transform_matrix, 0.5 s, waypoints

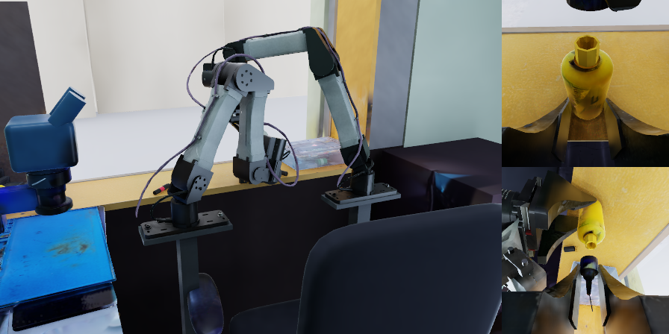R 264 -13 140, -1 2 -100, 97 26 0, 20. L 257 -9 22, 99 -1 -11, -1 -100 -2, 41. Camera -935 463 474, 88 -36 -32, -38 -93 -1
right matrix: -0.257 0.966 -0.009 0.264 0.966 0.257 0.018 -0.013 0.019 -0.004 -1.000 0.140; gripper: 0.020
left matrix: 0.108 -0.014 0.994 0.257 -0.020 -1.000 -0.012 -0.009 0.994 -0.018 -0.109 0.022; gripper: 0.041

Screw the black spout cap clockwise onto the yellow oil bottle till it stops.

right matrix: -0.248 0.969 -0.015 0.267 0.969 0.248 -0.003 -0.011 0.001 -0.015 -1.000 0.127; gripper: 0.000
left matrix: 0.110 -0.016 0.994 0.257 -0.021 -1.000 -0.014 -0.009 0.994 -0.019 -0.110 0.022; gripper: 0.000
